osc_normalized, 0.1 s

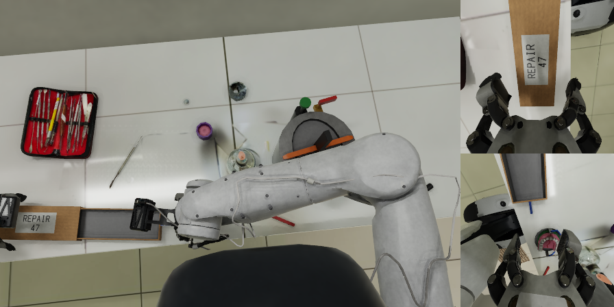R 280 113 82, 6 28 -96, 98 -21 0, 79. L 310 527 58, -5 -46 -88, -99 12 0, 113. Camera 188 6 993, 26 -3 -97, -10 -100 0

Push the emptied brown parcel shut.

[-0.013, 0.010, -0.003, 0.032, 0.001, 0.003, -0.26, 0.000, 0.000, 0.000, 0.000, 0.000, 0.000, -0.89]
